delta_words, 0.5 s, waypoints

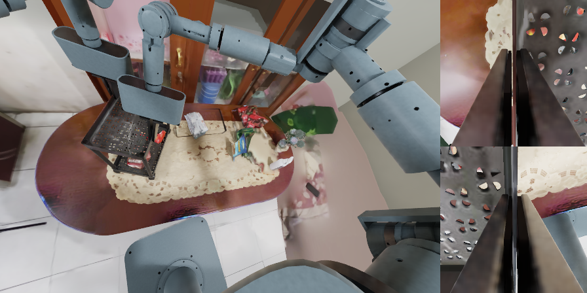R -84 477 242, -4 96 -27, 99 0 -15, 2. L -230 476 383, 0 100 0, 99 0 -14, 2. Base. Head -27 68. Camera 784, 27 86 43, 96 -29 0

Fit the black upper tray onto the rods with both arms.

R right 1 down 4 near 1 tipaway 0 close 2 L right 1 down 4 tipaway 0 close 2 B500500500 E500500
